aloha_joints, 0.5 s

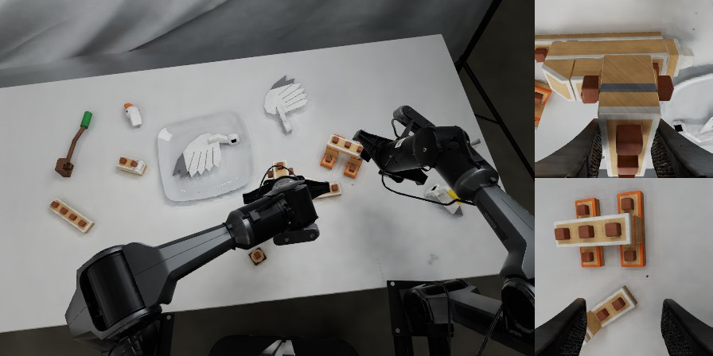R joints 5 79 -49 12 45 37, 291 -239 145, 34 19 -92, -56 -75 -36, 50. L joints -59 110 -85 29 63 102, 253 -40 147, 48 2 -88, -2 100 1, 31. Camera -20 -13 840, 40 1 -92, -11 -99 -6
[-1.034, 1.914, -1.491, 0.501, 1.105, 1.775, 0.31, 0.088, 1.375, -0.847, 0.205, 0.790, 0.643, 0.51]

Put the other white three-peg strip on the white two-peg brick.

[-1.016, 1.931, -1.536, 0.484, 1.118, 1.795, 0.00, 0.087, 1.374, -0.844, 0.203, 0.776, 0.644, 0.51]
